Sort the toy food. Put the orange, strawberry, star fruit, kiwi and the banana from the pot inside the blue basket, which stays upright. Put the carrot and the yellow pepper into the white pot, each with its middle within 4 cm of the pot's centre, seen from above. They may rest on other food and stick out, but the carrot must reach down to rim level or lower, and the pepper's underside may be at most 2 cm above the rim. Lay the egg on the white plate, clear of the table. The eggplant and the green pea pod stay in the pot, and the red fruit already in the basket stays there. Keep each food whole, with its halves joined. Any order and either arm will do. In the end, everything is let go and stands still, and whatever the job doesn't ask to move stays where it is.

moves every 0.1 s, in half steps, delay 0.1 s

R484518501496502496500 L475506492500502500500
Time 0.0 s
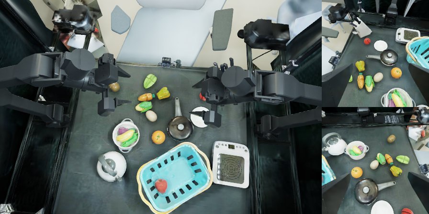C573 R527659309426566512514499599087 L477651315578562506509499400087

R466534500493504492500 L451512485500504500500
R438572502484516477500 L406522471502510498500
R416598504475524466500 L371528459502514496500
R410618502471534456493 L363530458502518494500
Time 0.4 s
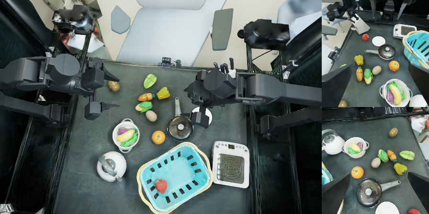C573 R518669310434575511521504598087 L464654311579561503505499400086

R414622502470540452493 L371526461502520494500
R420624500476544450490 L408518471502516496500
R424626501482546449495 L440512480500512500500
R436620503489538461500 L471504492
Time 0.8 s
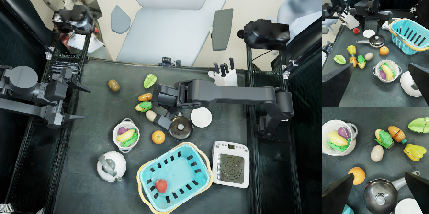C573 R501695310467594510550508586072 L441657304582558494493500400086

R450614506494530468500 L490504499
R468582506499518482500
R484554505499510492500
R492524503
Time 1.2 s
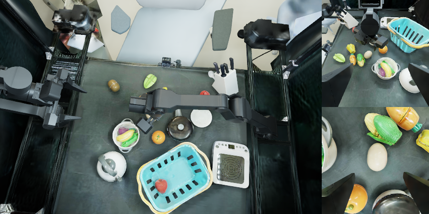C573 R494715311489599511567499575072 L438658304581558493492500400086

R496506500
hold
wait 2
R496514502
R490528505502500502500
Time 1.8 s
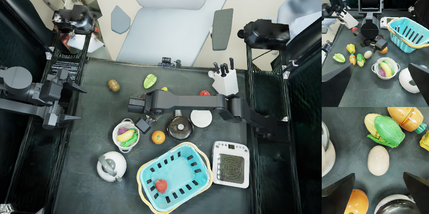C573 R493717311489599511567499574072 L438658304581558493492500400086

R486552507
R485566509
R491554509502502500500
R494536504
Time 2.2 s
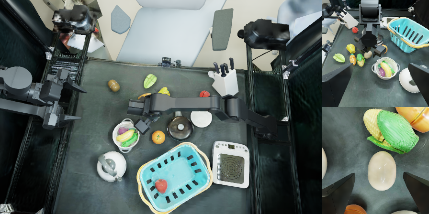C573 R491727313488599512567499574072 L438658304581558493491500400086

R498516502500502500460
R498508500500500500460
R500504500500500500471
R498500500500500500490
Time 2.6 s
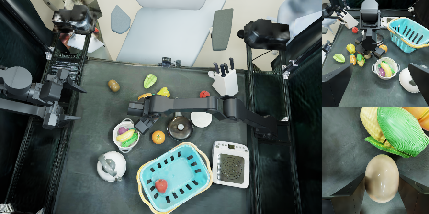C573 R490730313488598513568499574039 L438658304581558493491500400086

R500502500500500500491
R500500500500500500491
R500502500500500500491
hold
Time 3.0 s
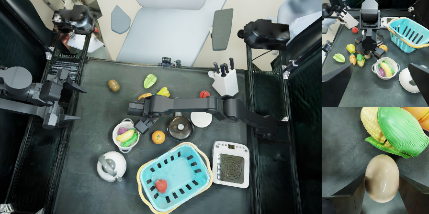C573 R490730313488598513568499574038 L438658304581558493491500400086

hold
R502480496
R503462490500498500490
R531440488498498498490
R561428488496498496490
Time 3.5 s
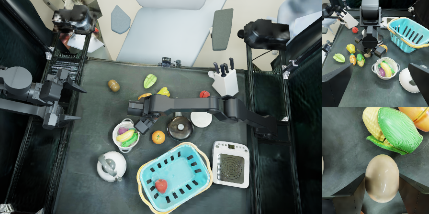C573 R491726312489599513567498574038 L438658304581558493491500400086

R600440493493502492490
R626456499491504491490
R639472504491508491490
R639476506489508491490
